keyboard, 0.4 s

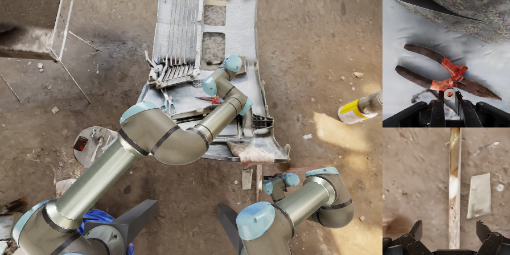R 576 1505 -48, 0 100 -1, -100 0 7, 87. L 132 1095 433, -15 99 -6, -95 -16 -28, 21. Camera 1715, 0 98 21, 100 0 0

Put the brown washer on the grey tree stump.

L> d1 r31 w3 x21
